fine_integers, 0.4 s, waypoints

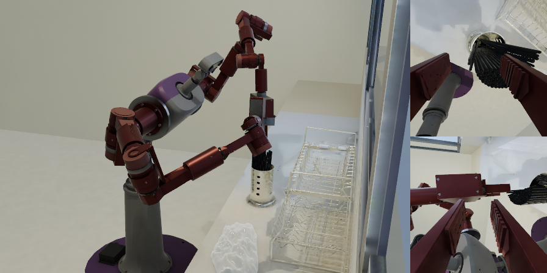R 559 -97 377, -13 96 -26, 7 -26 -96, 26. L 528 45 265, 7 -8 -99, 54 -83 10, 55. Base. Camera 982 -1722 923, -34 87 -34, 93 37 0
55938,-9738,37683,-18311,-1481,692,2630,52754,4535,26533,29209,8649,744,5468,0,0,0

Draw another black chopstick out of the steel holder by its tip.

56080,-9854,38543,-16446,-1256,352,2618,53105,5183,26110,29323,8425,724,4634,-1,0,0
